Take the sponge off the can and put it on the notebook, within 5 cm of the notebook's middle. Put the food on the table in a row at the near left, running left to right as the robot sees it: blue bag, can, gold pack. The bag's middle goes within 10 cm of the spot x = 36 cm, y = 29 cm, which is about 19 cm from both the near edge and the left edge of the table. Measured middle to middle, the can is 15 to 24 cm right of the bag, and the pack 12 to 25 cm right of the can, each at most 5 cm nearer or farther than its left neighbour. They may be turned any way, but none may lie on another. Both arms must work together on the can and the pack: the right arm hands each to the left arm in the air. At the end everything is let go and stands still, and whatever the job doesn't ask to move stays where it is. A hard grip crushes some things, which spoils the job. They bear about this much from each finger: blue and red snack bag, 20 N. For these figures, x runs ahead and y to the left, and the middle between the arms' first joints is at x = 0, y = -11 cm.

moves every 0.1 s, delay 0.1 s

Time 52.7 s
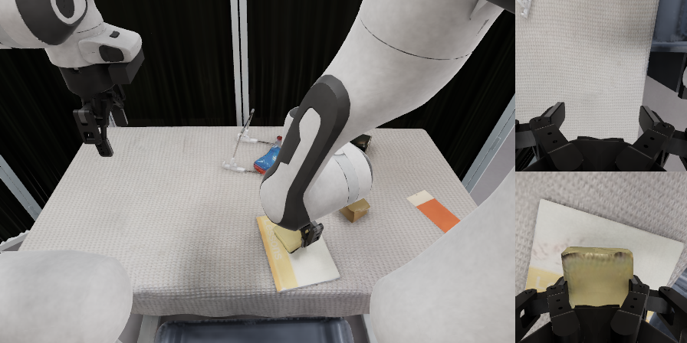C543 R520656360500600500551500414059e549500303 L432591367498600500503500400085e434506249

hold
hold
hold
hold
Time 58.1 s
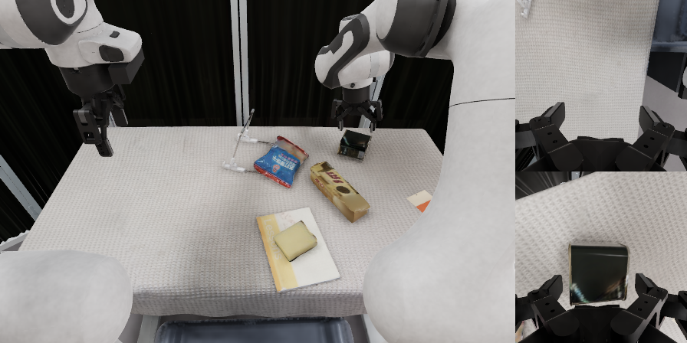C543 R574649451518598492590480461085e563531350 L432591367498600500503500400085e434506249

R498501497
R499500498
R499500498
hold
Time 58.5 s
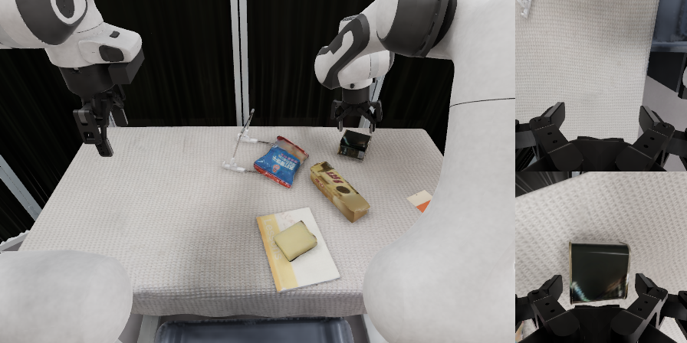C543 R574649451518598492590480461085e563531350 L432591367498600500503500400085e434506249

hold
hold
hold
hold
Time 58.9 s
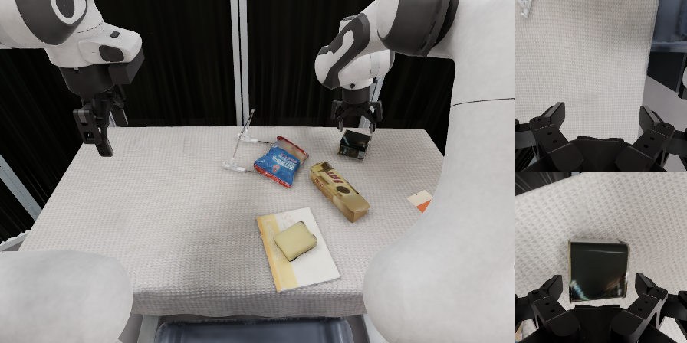C543 R574649450518598492590480461085e563530350 L432591367498600500503500400085e434506249

R499508501500503501500
R499515502500505501500
R499520502500505500500
R500524503501504500500
R500522505501503499500
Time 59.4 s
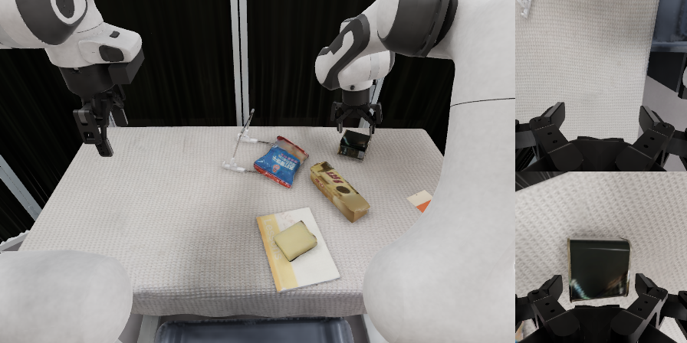C543 R574651449517598490589481459085e563531350 L432591367498600500503500400085e434506249

R501518506501503499500
R501512506501503499500
R502508508502503499500
R502506508502502499500
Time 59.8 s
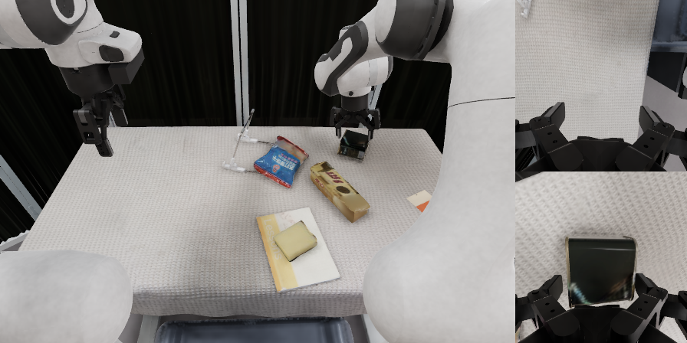C543 R573655448516598490589481459085e563532352 L432591367498600500503500400085e434506249

R502505508502502499500
R504505506
R507505504
R509504502502501501500
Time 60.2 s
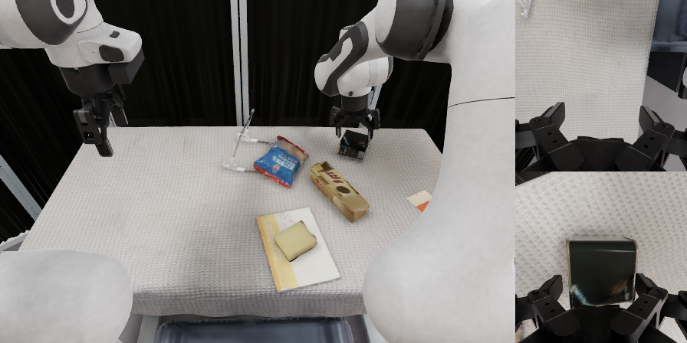C543 R573655449516598491589482457085e563532352 L432591367498600500503500400085e434506249

R511503501
R510503499502501502500
R508503497502500503500
R506503496502499504500
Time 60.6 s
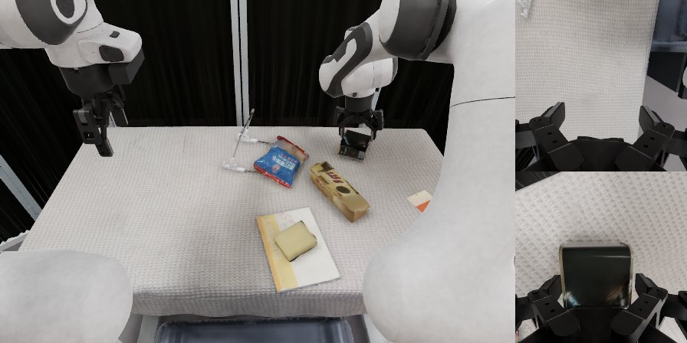C543 R576655450515599492588483455085e565533352 L432591367498600500503500400085e434506249

R506503495501498504500
R506503494501498505500
R505503493501497505500
R505505493502497505500
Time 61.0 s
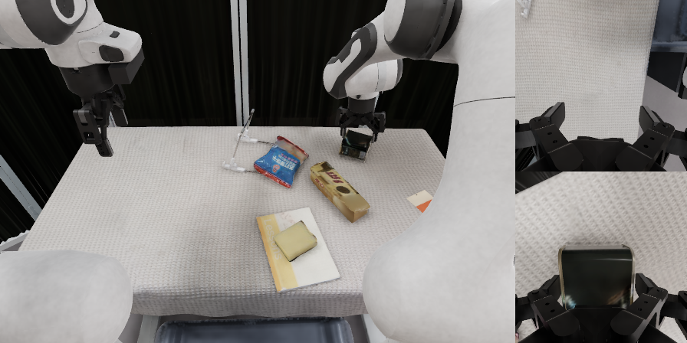C543 R577657450511599494588488454085e566533351 L432591367498600500503500400085e434506249

R505506493502497505500
R504508493502497505500
R503509492502497506500
R502510493502497506500
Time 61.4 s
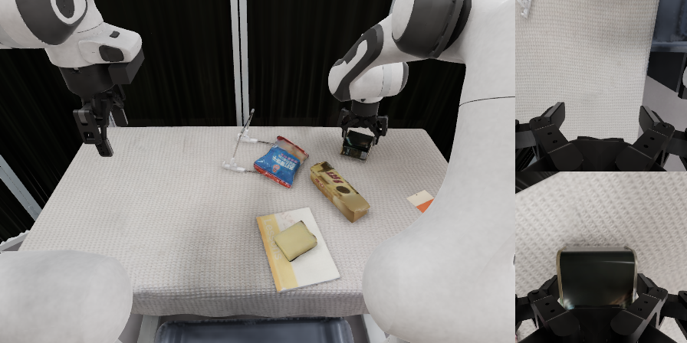C543 R578659450506600497588493454085e569533351 L432591367498600500503500400085e434506249

R502511494502497507500
R502509495501497505500
R501507496501497503500
R501505497
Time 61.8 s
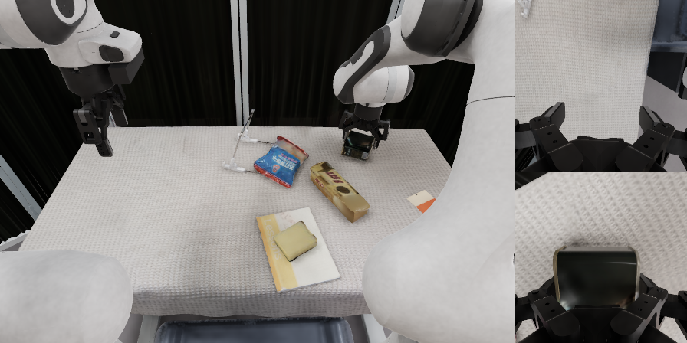C543 R579661449501600500589499454085e571533351 L432591367498600500503500400085e434506249

R500503497
R500502497500497501466
R500502498500497501466
R500501498500497501467 L503502501499497499500
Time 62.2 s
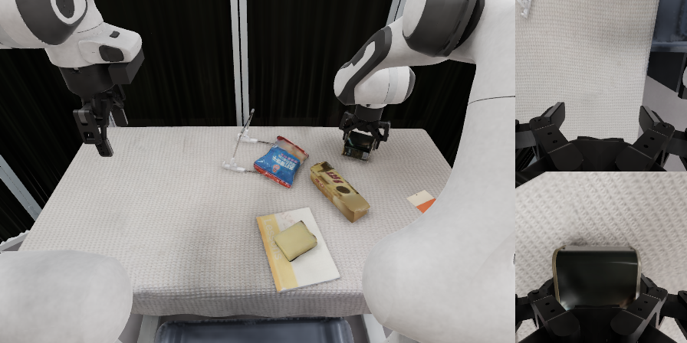C543 R579661448500600500589500454083e572533351 L432591367498600500503500400085e434506249

R500501498499498501469 L505503503497494497500
R500484498499498501469 L509505505496489495500
R500466498499498501469 L514508507494485493500
R497444496 L518511511491479490500
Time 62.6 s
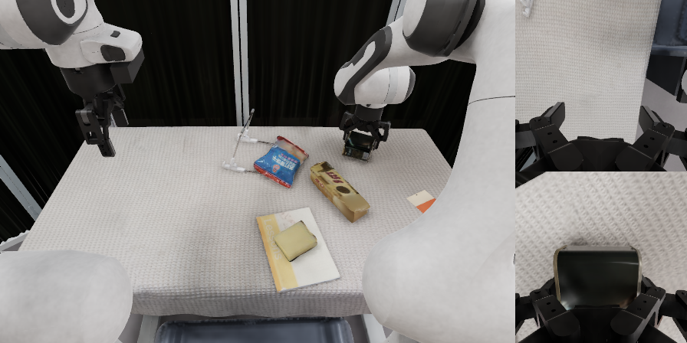C543 R579661448500600500589500454082e572532350 L433592367500600500508500400085e434505250

R494425495 L522513515488475489500
R476423485499500505490 L525515518485471486500
R459429473499501509490 L527517521483467485500
R441450458498503513490 L528518522482465484500
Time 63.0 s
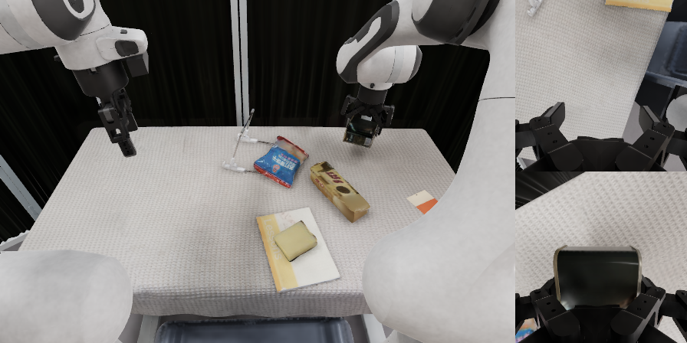C543 R576645448497600500588502453082e571525344 L439595370512599493531490405085e434502258

R430468448497503515490 L528518523482464484500
R426480443496504516490 L528517523482464483500
R426485442496504516490 L528516522483464483500
R427485445497505516490 L528516522483463483500
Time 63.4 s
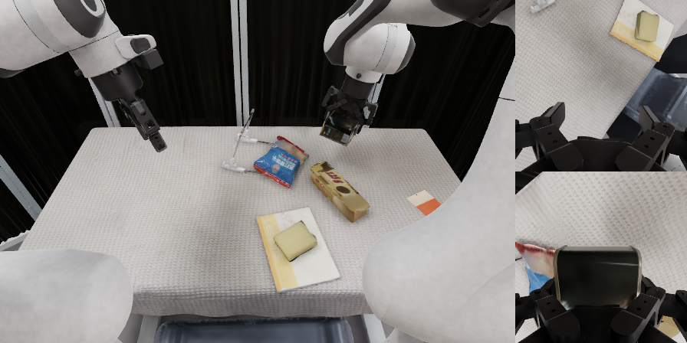C543 R554636436480598497584515448082e567515335 L448600375532594486558469424085e434499271

R429484447498505516490 L528516523483463484500
R430483448499505516490 L527517524484463484500
R431482449499505515490 L527518525485463484500
R431482449499505515490 L524517523486466485500
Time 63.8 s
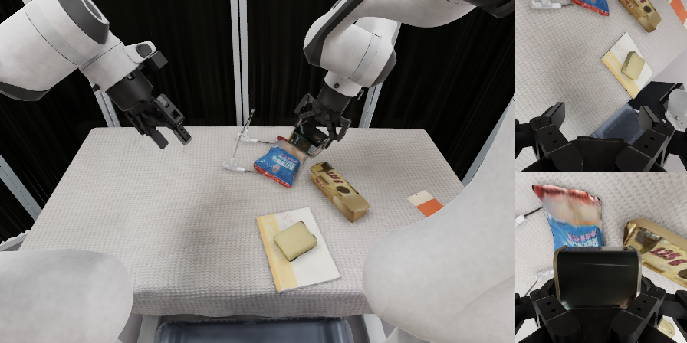C543 R533635423463593494577527442082e564510328 L456604379550586487572451451085e433498279

R431482450499505515490 L522518520486468487500
R430482451499506515490 L518516516488473489500
R430483452500506515490 L516514513490477491500
R431483453500505514490 L514512511492481493500
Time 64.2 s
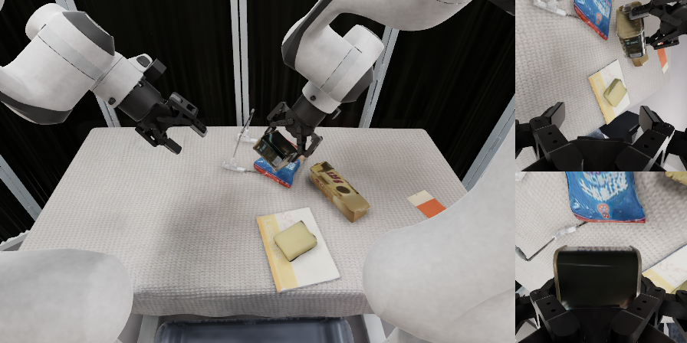C543 R507632407444583495565540435082e558506320 L464608386566575496574435485085e433498286

R432484454500505514490 L513510509493484494500
R442484461500504512490 L510508506495489496500
R453485469500503509490 L507506504497493498500
R472487482501501505490 L505505504498496499500
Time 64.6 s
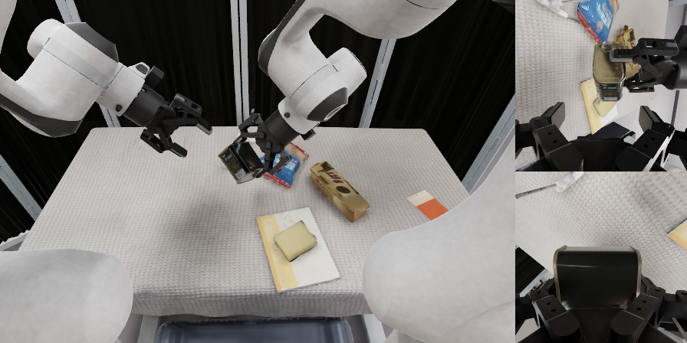C543 R487630393432573496554547430082e554503314 L466610388570571501571430498085e433498288

R486488493502500503490 L505505503498497499500
R494489500503500502490 L505504503498497499500
R497489503503500501490 L505504503499497499500
R497489502 L504505503
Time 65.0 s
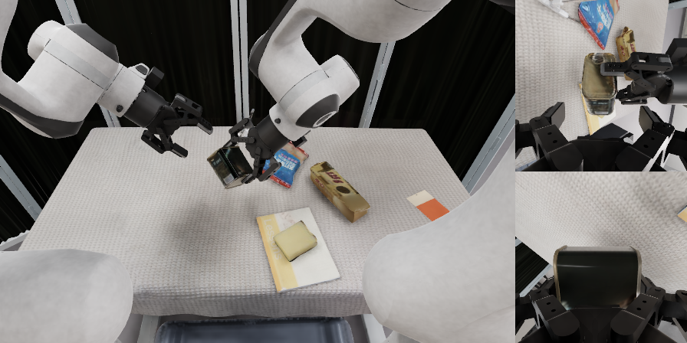C543 R482629390430571497552548429082e552503312 L467610388571571501571429500085e433498288

R497489502 L503504502
R497490501 L501503501
R497492500
R497495498
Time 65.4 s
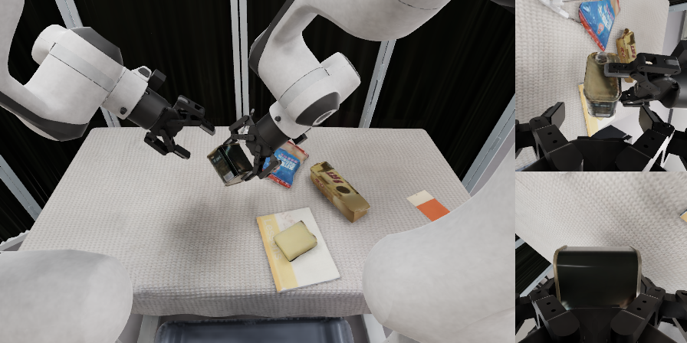C543 R482627391430571498552549430082e552502311 L468611388571571502571429502085e433498290

R498498497
R499501498
R501502499
R501502500
